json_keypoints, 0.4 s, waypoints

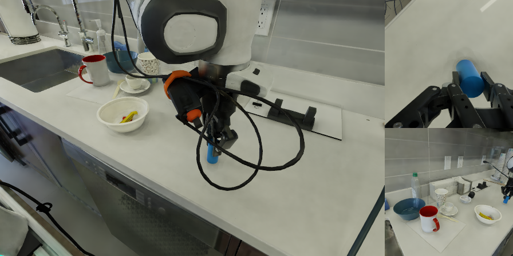R 395 -291 55, 0 0 -100, 65 76 0, 30. Camera 76 -417 383, 67 39 -63, 51 -86 1
{"arm": {"points": [394.6, -291.3, 174.9, 378.7, -309.6, 54.7, 410.9, -271.9, 55.0]}}

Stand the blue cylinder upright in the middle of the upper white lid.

{"arm": {"points": [513.0, -160.2, 210.0, 506.6, -167.6, 90.0, 519.5, -152.2, 90.0]}}
